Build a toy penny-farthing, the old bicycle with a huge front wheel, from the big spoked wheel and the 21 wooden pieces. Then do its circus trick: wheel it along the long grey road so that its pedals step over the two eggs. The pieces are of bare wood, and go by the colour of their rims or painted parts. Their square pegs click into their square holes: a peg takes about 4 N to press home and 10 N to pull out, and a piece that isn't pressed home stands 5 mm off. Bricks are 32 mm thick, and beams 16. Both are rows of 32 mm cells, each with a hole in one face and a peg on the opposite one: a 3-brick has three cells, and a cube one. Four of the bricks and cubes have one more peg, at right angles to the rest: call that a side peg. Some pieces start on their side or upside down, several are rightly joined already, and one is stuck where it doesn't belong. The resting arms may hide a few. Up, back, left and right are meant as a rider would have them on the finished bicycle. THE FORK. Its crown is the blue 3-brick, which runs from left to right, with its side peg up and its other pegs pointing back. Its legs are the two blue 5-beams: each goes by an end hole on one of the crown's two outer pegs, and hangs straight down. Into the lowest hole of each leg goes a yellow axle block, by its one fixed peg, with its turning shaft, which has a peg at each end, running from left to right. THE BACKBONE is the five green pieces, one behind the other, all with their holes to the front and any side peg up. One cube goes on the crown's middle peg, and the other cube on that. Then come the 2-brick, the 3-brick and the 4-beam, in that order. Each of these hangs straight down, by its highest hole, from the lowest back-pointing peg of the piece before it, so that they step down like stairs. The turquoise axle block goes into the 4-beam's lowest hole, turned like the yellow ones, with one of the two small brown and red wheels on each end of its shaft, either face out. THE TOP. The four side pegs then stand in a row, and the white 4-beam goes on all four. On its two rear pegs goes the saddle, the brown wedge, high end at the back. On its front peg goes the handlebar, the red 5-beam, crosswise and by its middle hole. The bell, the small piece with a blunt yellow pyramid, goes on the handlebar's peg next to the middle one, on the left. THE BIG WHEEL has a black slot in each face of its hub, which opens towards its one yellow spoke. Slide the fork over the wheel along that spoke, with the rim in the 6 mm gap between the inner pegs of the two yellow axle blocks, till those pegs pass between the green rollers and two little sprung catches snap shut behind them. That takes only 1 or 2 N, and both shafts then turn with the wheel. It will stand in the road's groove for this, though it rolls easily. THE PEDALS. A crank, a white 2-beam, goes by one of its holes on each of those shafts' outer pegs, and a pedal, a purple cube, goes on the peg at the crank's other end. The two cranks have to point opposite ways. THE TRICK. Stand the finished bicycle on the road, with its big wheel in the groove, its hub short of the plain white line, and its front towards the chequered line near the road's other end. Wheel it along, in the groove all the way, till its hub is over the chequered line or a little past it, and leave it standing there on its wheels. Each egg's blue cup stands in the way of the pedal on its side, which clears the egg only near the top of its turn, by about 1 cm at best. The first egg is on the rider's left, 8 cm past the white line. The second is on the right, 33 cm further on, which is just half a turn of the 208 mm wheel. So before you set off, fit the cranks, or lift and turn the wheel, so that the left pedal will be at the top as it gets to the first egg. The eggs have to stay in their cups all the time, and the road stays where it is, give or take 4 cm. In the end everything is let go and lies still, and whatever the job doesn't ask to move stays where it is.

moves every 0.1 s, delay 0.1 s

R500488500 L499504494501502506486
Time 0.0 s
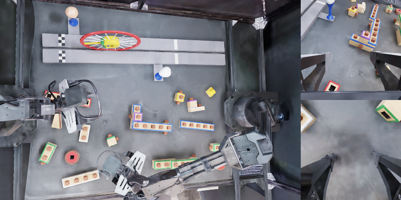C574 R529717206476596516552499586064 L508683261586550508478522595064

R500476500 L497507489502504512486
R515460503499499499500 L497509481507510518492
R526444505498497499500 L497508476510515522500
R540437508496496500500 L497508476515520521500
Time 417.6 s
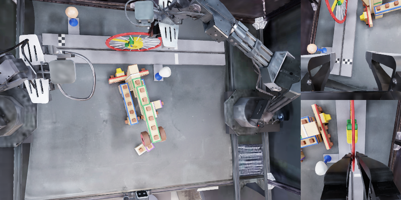C574 R546669317472596499495500600004 L482658286550581531487472595049

R522504501498499514497
R527506500498499516497
R530507500499500518497
R532508500499501519497
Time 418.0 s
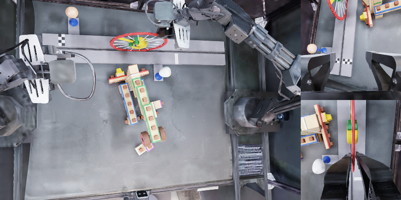C574 R554670318456590497494500600004 L482658286550581531487472595049

R532508500499501519497
R530509500499501518497
R528510499498502517497
R527509500498502516497
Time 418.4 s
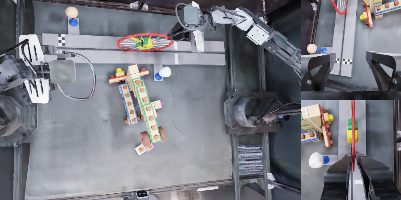C574 R564674318437578496493500600004 L482658286550581531487472595049

R525509500498502515497
R523509500498502515497
R522508499498502515497
R522509499498502515497
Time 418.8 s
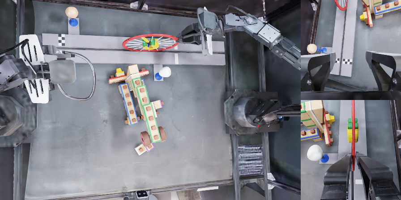C574 R572677318426567495493500600004 L482658286550581531487472595049

R522509499497501515497
R521510499497501516497
R521511500497501517497
R521511500497502518497
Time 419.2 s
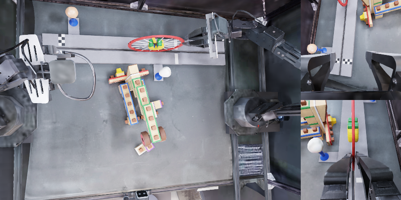C574 R579680318415553494492499600004 L482658286550581531487472595049

R522512500497502519497
R520510501497502518497
R519509501497502517497
R515507501498502514497
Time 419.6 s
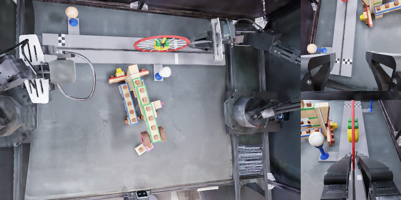C574 R587686318405532493493499600004 L482658286550581531487472595049

R513505499498502512497
R508502500498501508497
R505501500498501505497
R502499499499501503497
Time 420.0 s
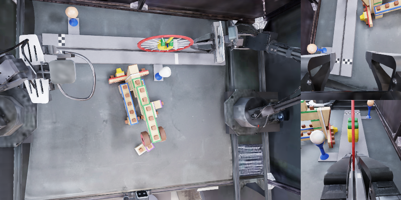C574 R590688319402521494494500600004 L482658286550581531487472595049

R502499499
R502498499
R502498500
R501498499
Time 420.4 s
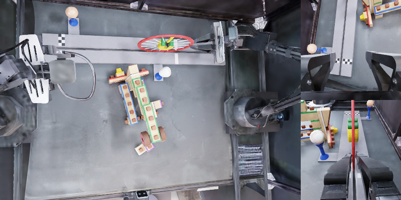C574 R590688319402520494494500600004 L482658286550581531487472595049

hold
hold
hold
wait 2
R500500499500500500518
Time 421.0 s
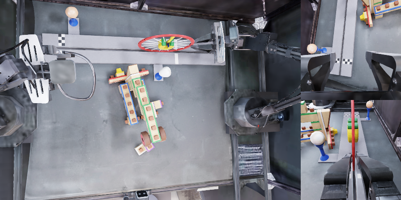C574 R591687319402519495495500600004 L482658286550581531487472595049

R500500499500500500518
R500500501500500499513
hold
R512498502
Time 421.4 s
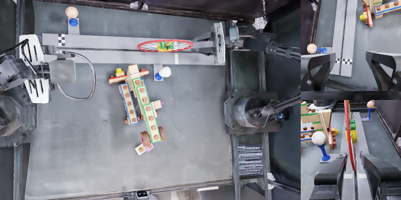C574 R591688318402519494494501600020 L482658286550581531487472595049

R524494503
R526474502510493497530
R521457499519485495530
R507447496527479491517
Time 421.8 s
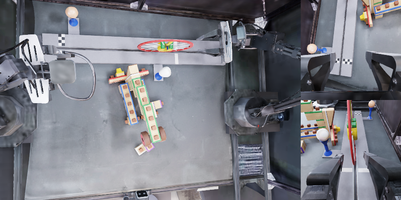C574 R597683318403521490489496599041 L482658286550581531487472595049

R497447493530477489500
R486455488528475487500
R476463482525472485500
R467475476522470484500
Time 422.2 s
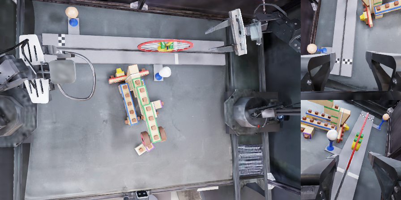C574 R596667315412539472459469586050 L482658286550581531487472595049

R462484472519468484500
R457491470518468484500
R454497469518468484500
R450499467520469485500
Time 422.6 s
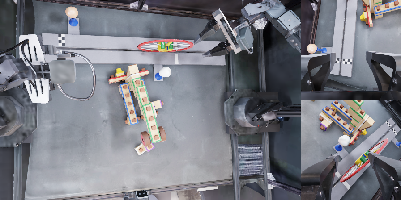C574 R586662306433560455428464559050 L482658286550581531487472595049

R447499466521470486500
R444499465524472487500
R442499464526474489500
R441499463527477491500
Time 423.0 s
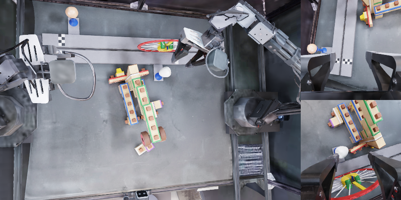C574 R566664291468583455405471514050 L482658286550581531487472595049

R440500462528479493500
R447513467528483491500
R453525471528487489500
R467533481523492490500
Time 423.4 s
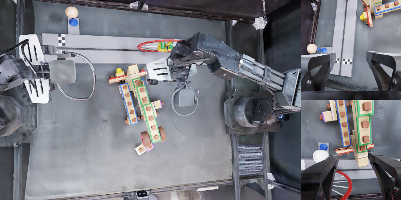C574 R548668277489597480403485482050 L482658286550581531487472595049

R478535489518495491500
R488528498511498495500
R492521502506499499500
R494508502503499502500
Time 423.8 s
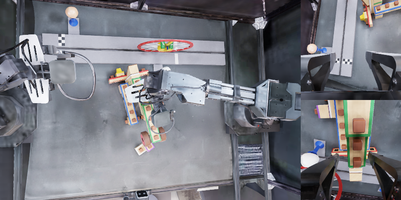C574 R543681273501600498403501474050 L482658286550581531487472595049

R496502500
R496498499
R496497499
R496496499
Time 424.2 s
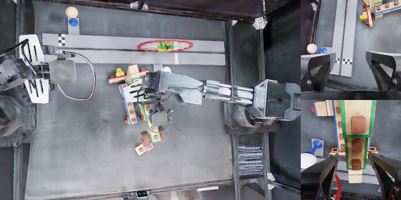C574 R542684274501600499403501474050 L482658286550581531487472595049

R496496498
R497496498
R498497499
R499497500
R499497500
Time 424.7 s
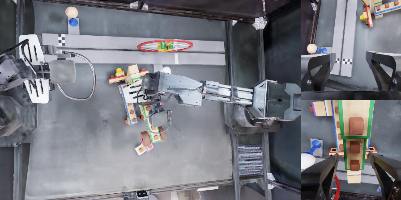C574 R541684273500600500404500474050 L482658286550581531487472595049

R499497500
R499497500
R499497500
R499497500
R499497500
R499497500
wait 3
R500509500
R500518499
R502525499
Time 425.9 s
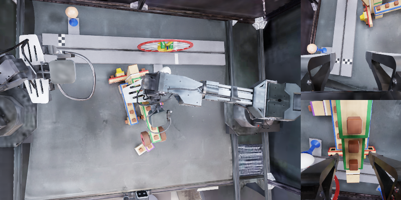C574 R541684273499600500404499473050 L482658286550581531487472595049

R503526498
R503520499
R503513499
R504510500
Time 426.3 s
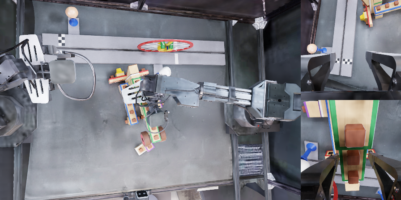C574 R540689273497600500404498473050 L482658286550581531487472595049

R504509500
R504509500
R504509500
R502507500499501499460
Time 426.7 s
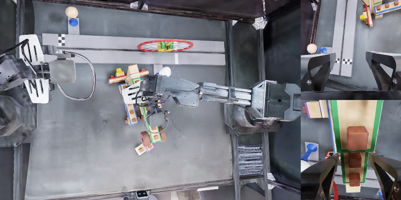C574 R541690273498600500404498473050 L482658286550581531487472595049

R502505500499501499460
R501505500499501499464
R501504500500500499470
R501503500500500500471
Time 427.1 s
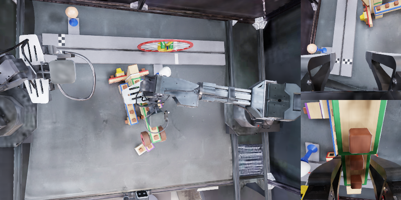C574 R541691273499600500404499473031 L482658286550581531487472595049

R501503500499500500470
R501503500
R500503500
R500503500
R500503500
R501503500
R501503500
R500503500
R500503500
R500502500
R500503500
R500503500
R501503500
R500503500
R500492500
R500480500
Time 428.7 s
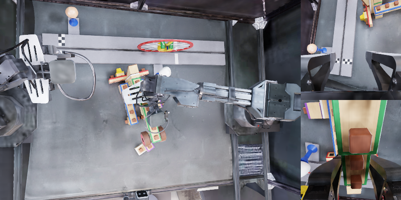C574 R541691273498600500404498473030 L482658286550581531487472595049

R500466500
R498451502500501502490
R498444503501501506490
R500440505502501509490
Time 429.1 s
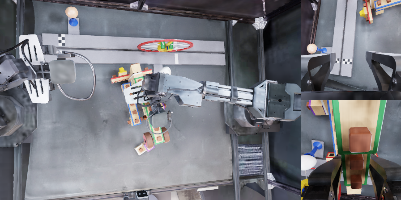C574 R542683272502600499404501474030 L482658286550581531487472595049

R501434507502502513490
R503429508503502516490
R504429510503502517490
R505430512503503517490
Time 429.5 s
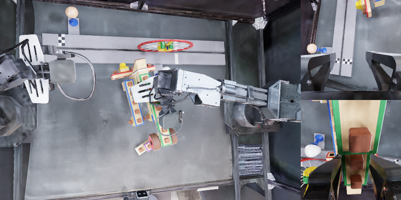C574 R543667273492600501404493474030 L482658286550581531487472595049

R505431512503504517490
R506432511503504517490
R506435510498510518490
R506438510494516518490
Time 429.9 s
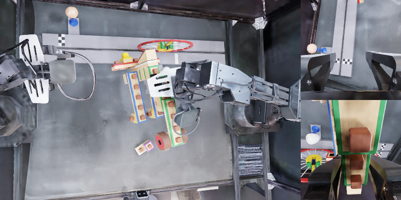C574 R544650275478597503405479478030 L482658286550581531487472595049

R505446509489520517490
R505452507487520516490
R504458506486520514490
R504460504485521513490
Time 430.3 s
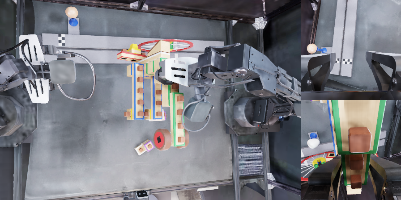C574 R546638278466594496406466505030 L482658286550581531487472595049

R504463505485521512490
R505465505484520511490
R506467506484520510490
R507468507483521510490
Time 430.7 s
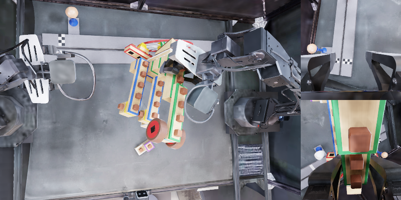C574 R547633279458590488414464536030 L482658286550581531487472595049

R508471507483521509490
R509475507483520507490
R509479507482520505490
R510481508482520505490
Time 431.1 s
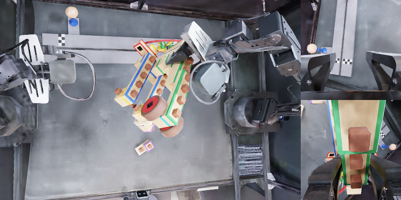C574 R549628282451585482428472564030 L482658286550581531487472595049

R511481508482520505490
R512482509482519504490
R512483509482519504490
R512485508481519503490
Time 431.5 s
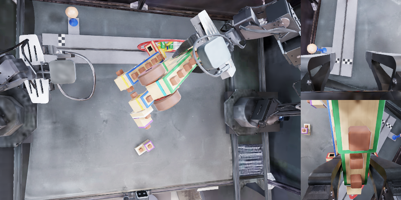C574 R552627285447581476447490584030 L482658286550581531487472595049

R512485508481519503490
R512485508481519503490
R511485508482519503490
R511485508481519503490
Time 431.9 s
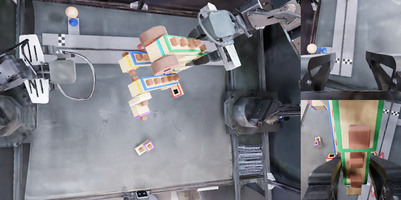C574 R556627288444578472466510594030 L482658286550581531487472595049

R511485508481518503490
R511484508481518503490
R511485508481518503490
R510484508481518504490
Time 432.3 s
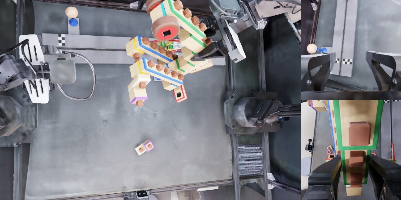C574 R560626292439572467493536593030 L482658286550581531487472595049

R510485508481518504490
R510485508481518503490
R510485508481517503490
R510485509481517503490
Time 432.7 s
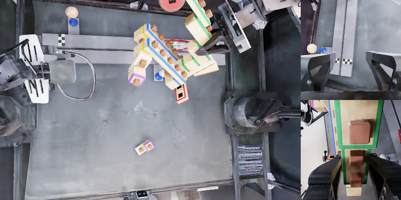C574 R564626295434566466512555582030 L482658286550581531487472595049

R510485509480517504490
R510484508480517504490
R509485508480516504490
R510485509481516504490
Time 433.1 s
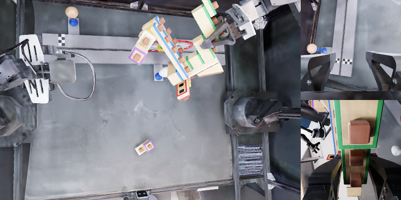C574 R568626298427559464532575557031 L482658286550581531487472595049

R509485509480516504490
R510485510480516504490
R509486510480515504490
R510486509480515505490
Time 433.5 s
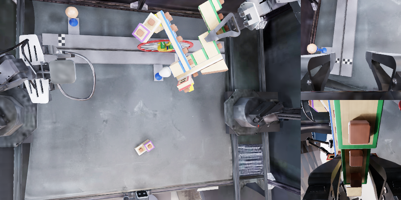C574 R571626301421551465543586528031 L482658286550581531487472595049

R510485509479515505490
R510485510479515505490
R510485510479515505490
R510486510479514506490
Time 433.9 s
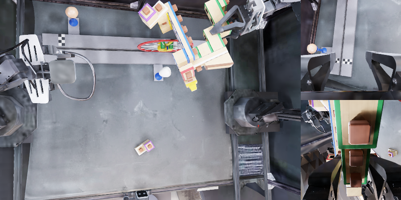C574 R575625304416543468547588494031 L482658286550581531487472595049

R510486510479514506490
R510487511479514506490
R509488511479513506490
R509489511479513506490
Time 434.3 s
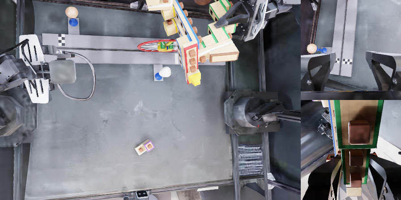C574 R578625308410534472543582461031 L482658286550581531487472595049

R510489511478512506490
R510489510478512507490
R510491510478512507490
R510491510477511507490
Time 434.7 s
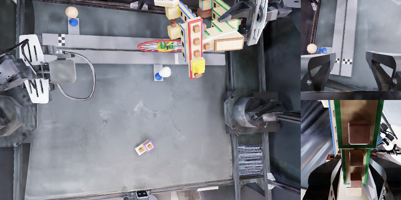C574 R581626310406525477534566433031 L482658286550581531487472595049

R509492511477511507490
R510493512477511507490
R510494511478511508490
R510496511477510508490
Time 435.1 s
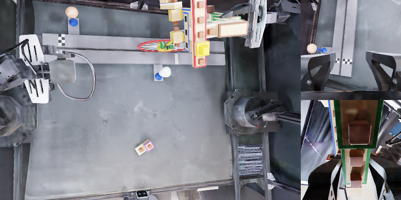C574 R584628313403517483523542412031 L482658286550581531487472595049

R510498511477510508490
R510501512477509508490
R510502511479509508490
R510502511481508508490
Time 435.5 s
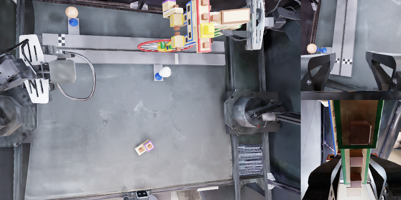C574 R587631316401509490511515402031 L482658286550581531487472595049

R507506509488506506490
R505507507494504505490
R503504506498503504490
R502500507499502504490
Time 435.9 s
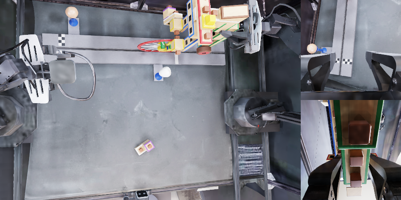C574 R588635316400505494506501400031 L482658286550581531487472595049

R502495507500502504490
R502494506500501503490
R502494506500501503490
R502494506500502503490
R502494506500501503490
